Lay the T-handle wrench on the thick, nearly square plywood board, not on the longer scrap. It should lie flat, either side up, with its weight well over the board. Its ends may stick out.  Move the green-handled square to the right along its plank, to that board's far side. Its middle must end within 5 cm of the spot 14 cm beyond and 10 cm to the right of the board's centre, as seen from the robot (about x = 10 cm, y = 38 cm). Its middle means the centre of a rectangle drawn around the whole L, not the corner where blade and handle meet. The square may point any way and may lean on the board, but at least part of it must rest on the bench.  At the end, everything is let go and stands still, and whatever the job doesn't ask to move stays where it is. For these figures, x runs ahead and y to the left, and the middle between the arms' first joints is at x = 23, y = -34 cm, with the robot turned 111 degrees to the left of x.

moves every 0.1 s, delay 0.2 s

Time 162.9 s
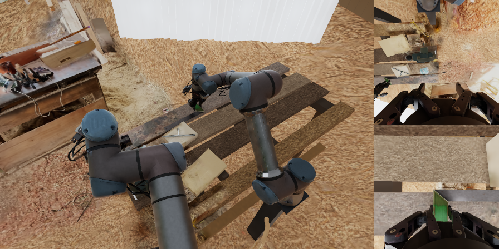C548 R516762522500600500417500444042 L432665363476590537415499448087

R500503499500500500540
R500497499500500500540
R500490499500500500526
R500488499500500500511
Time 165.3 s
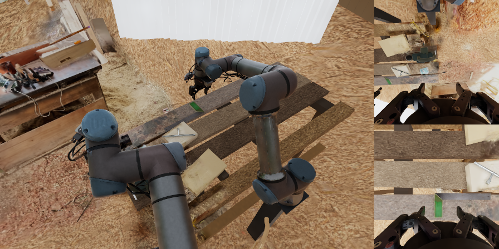C548 R520730516500600500417500444088 L432665363476590537415499448087

R503489497
R502495499
R501498500
hold
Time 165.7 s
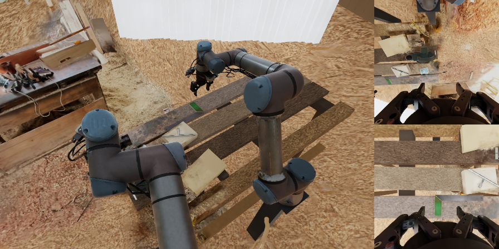C548 R521722513500600500417500444088 L432665363476590537415499448087

hold
R500502501
R500502501
R500502501
R500502500
R500502500
R500502500
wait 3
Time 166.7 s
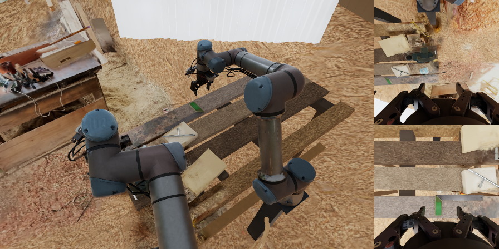C548 R522722514500600500417500444088 L432665363476590537415499448087

hold
hold
hold
hold
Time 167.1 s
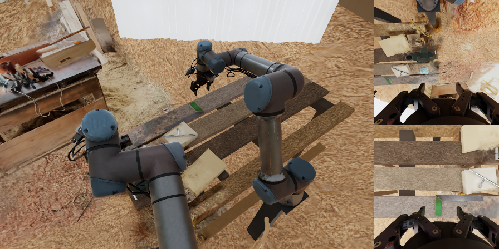C548 R522722513500600500417500444088 L432665363476590537415499448087

hold
hold
hold
hold
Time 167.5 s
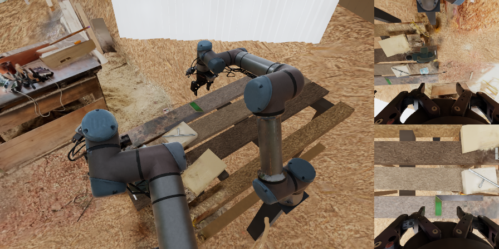C548 R522722513500600500417500444088 L432665363476590537415499448087

hold
hold
hold
hold
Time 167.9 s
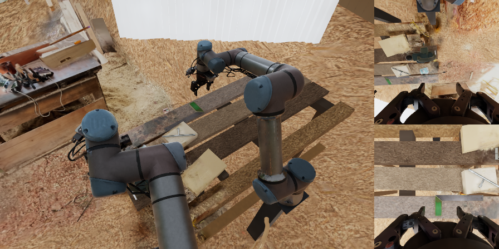C548 R522722513500600500417500444088 L432665363476590537415499448087

done
